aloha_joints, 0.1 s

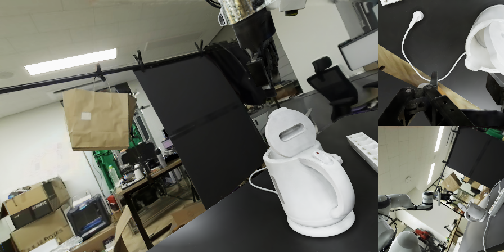R joints 35 11 -18 -115 -25 138 10, 638 134 324, 34 -26 -91, -34 87 -37, 67. Camera 307 507 326, 93 -37 0, -34 -84 -42
[0.605, 0.195, -0.320, -2.002, -0.437, 2.401, 0.171, 0.75]

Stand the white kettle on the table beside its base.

[0.459, 0.394, -0.267, -1.709, -0.025, 2.167, -0.016, 0.75]
